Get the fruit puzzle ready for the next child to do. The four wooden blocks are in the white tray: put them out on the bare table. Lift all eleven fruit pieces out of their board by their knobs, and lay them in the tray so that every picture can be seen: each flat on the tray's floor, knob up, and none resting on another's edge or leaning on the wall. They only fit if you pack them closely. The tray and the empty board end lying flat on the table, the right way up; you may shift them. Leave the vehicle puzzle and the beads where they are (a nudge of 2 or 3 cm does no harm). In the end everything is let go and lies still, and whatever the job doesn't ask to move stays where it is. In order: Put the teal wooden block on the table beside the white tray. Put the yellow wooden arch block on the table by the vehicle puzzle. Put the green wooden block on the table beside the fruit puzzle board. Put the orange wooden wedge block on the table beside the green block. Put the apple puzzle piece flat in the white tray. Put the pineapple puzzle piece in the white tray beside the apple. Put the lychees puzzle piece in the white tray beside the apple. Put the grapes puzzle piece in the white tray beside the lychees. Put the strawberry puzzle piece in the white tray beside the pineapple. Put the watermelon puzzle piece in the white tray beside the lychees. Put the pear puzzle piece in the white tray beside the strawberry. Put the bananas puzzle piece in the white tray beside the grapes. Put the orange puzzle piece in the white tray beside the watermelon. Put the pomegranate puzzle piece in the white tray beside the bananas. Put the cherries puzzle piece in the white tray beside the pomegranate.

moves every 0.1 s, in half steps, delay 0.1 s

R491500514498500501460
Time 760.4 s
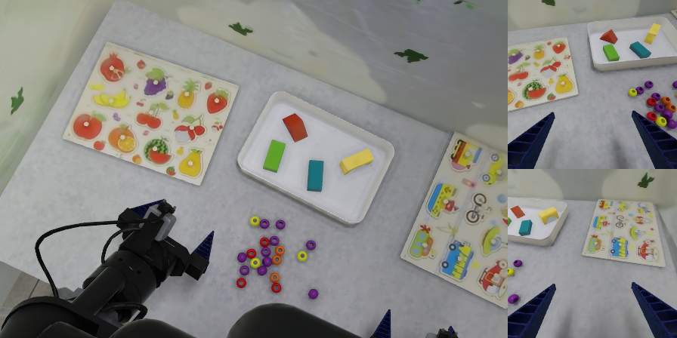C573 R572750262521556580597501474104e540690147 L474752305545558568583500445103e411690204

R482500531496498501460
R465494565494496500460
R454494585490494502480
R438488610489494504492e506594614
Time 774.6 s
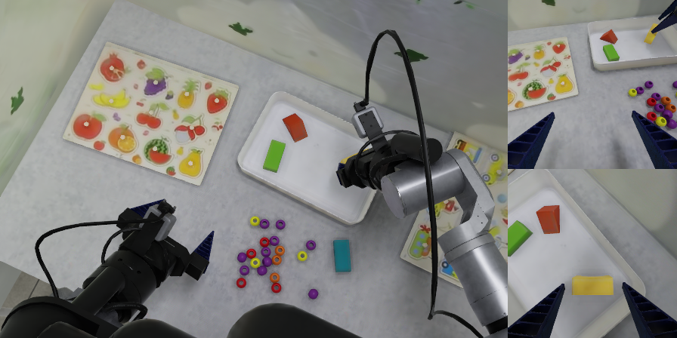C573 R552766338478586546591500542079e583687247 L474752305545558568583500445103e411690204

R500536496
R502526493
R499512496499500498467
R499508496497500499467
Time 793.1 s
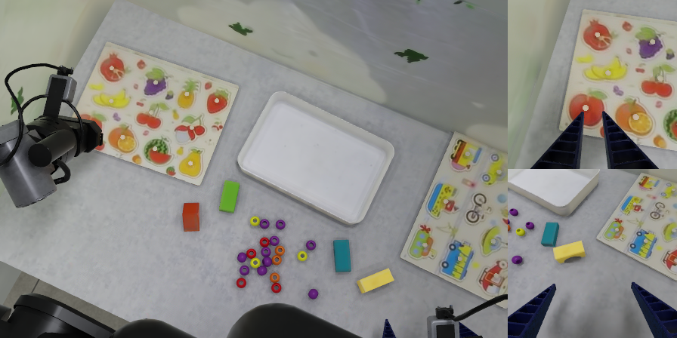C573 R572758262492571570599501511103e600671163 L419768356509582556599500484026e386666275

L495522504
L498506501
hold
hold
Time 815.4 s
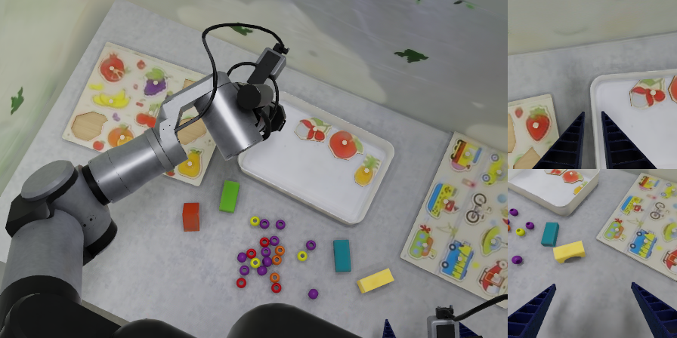C573 R572758262492571570599501511103e600671163 L502763363523587544588500453024e435698296

L381500536499468498500e446504478
L381498536500468500500e453502478
L378500539500468500500
L381502541502468499500
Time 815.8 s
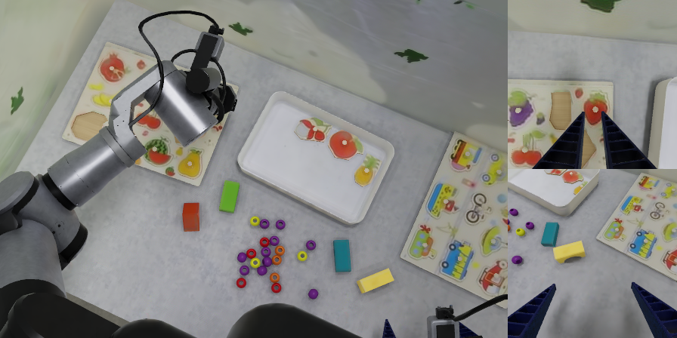C573 R572758262492571570599501511103e600671163 L477763371512587548597500475024e425697293

L380506539500466500500
L397520532500472500500
L414530527499478498500
L448536514499486498500
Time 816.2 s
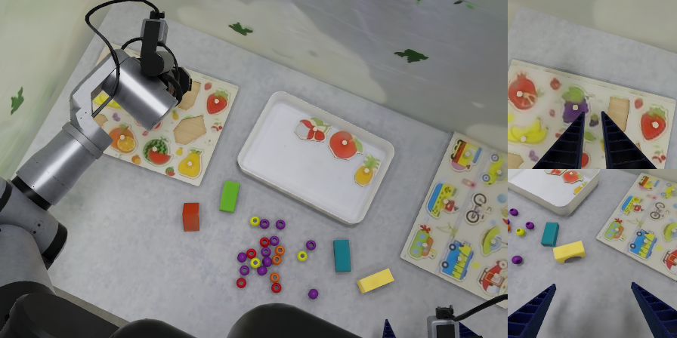C573 R572758262492571570599501511103e600671163 L455767378503587550600500495024e420696291

L475534508500494500500
L496522500
L498508501
hold
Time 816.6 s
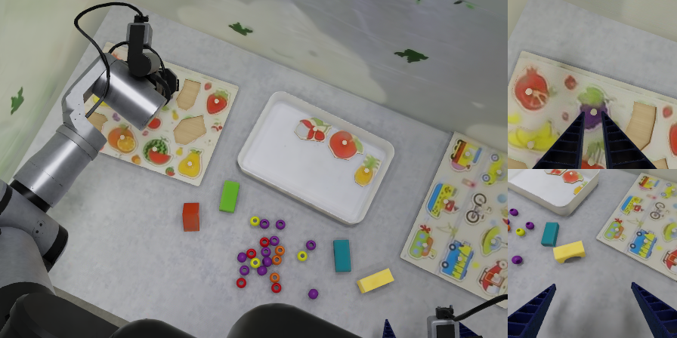C573 R572758262492571570599501511103e600671163 L452771379501587550600500498024e420697290

hold
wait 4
L502508499
L501516497
L499516498
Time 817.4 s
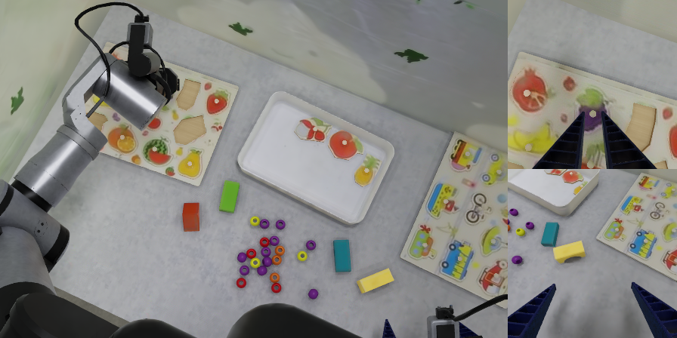C573 R572758262492571570599501511103e600671163 L453773379502587550600500497024e420697290

L497512499
L497506499
hold
L500500500500500500476
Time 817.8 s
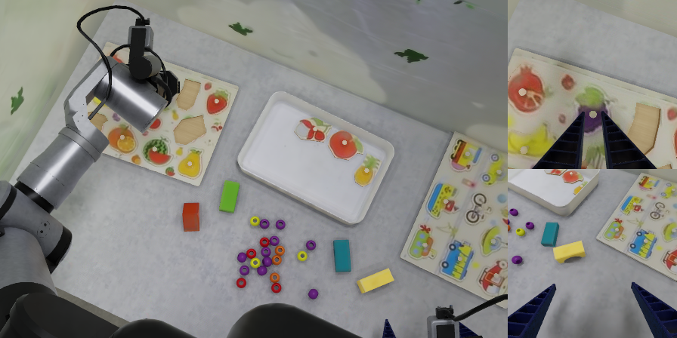C573 R572758262492571570599501511103e600671163 L452774379501587550600500497024e421697290

L500498500500500500476
L500498500500500500489
L500500500500500500494
L500500500500500500494
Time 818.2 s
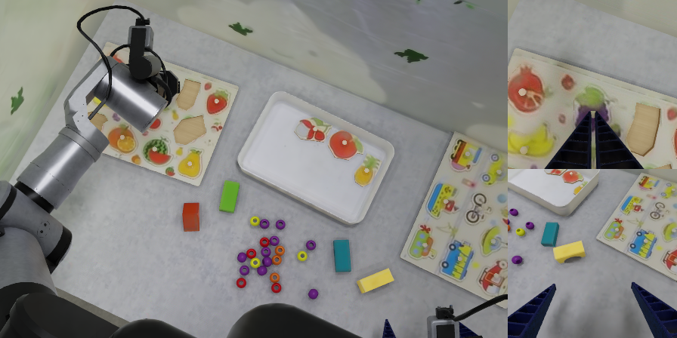C573 R572758262492571570599501511103e600671163 L452774379502587550600500497007e420697290

L498498501500500500494
L498490501
L500484500
L504464499
L507448497
L539434491502508499494
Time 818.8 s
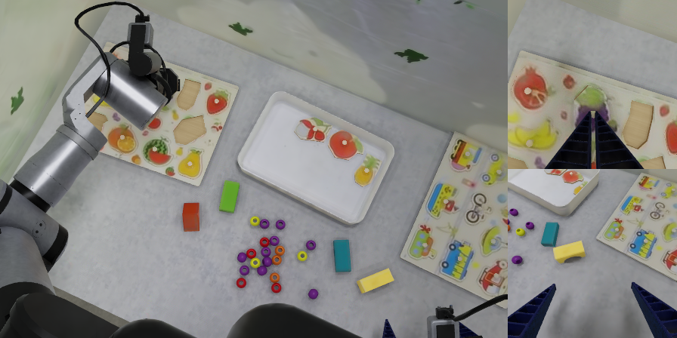C573 R572758262492571570599501511103e600671163 L453768378501587549600500497007e420696291

L570430481502514499494
L600450471502520499494
L615474465500524500494
L624492460500526500494
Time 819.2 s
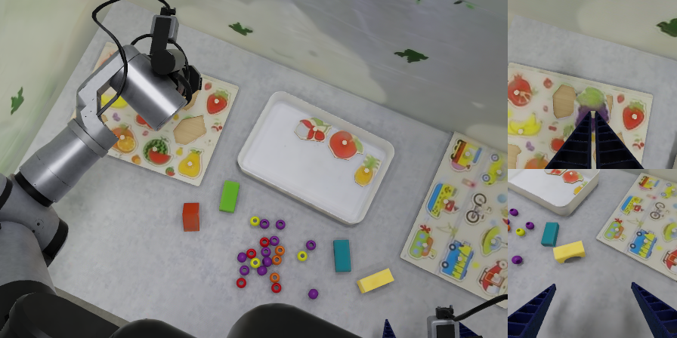C573 R572758262492571570599501511103e600671163 L472758373508587549599500484007e423696293

L621494463500526500494
L620498461500526500494
L620496466501524502494
L616508463501524502494e572514502
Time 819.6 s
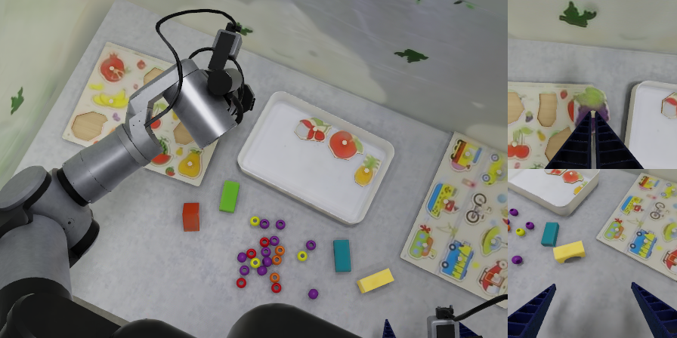C573 R572758262492571570599501511103e600671163 L497757365517587547594500466007e434698295

L616514463500524500494e574514497
L581542472500516500494
L551560487500510500494
L516560492
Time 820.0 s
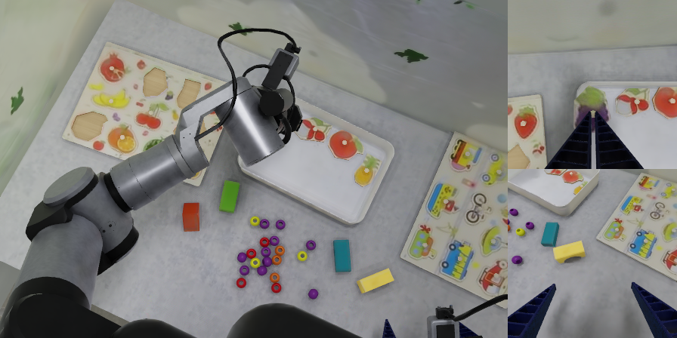C573 R572758262492571570599501511103e600671163 L515763360523586545589499455007e445700294

L504540499
L496520501
L497508499
hold
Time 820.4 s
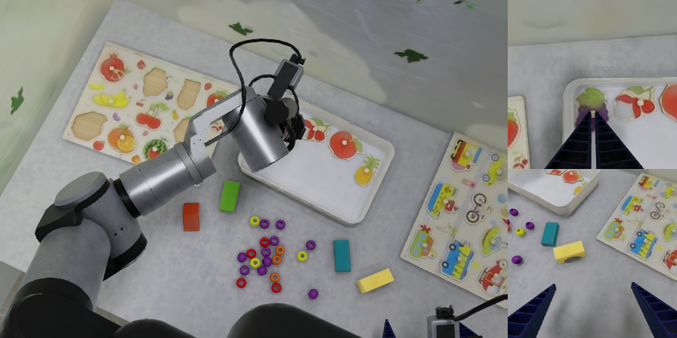C573 R572758262492571570599501511103e600671163 L517770359523587544589499454007e448702293

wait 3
L499514498
L501528497
L499526496
L497516499
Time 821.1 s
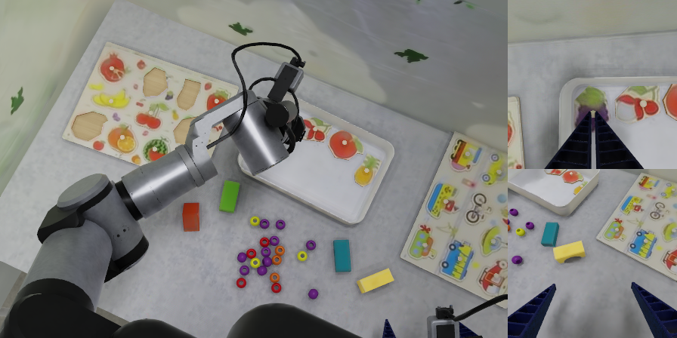C573 R572758262492571570599501511103e600671163 L517774359523587544589499454007e449702292

L498508501
hold
L499500498500500500514
L499500498500500500513
